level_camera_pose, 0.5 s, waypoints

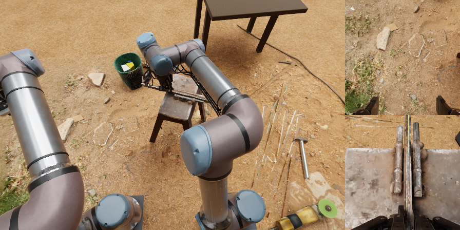R -19 778 630, 29 95 -5, -31 5 -95, 14. L -576 618 397, -2 100 4, 99 2 11, 87. Camera 806, -1 85 52, 100 1 0
R495695407529595495469505405014 L356655349498600504599502511087

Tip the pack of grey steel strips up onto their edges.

R495681407529595495469505405036 L356655349498600504599502510088
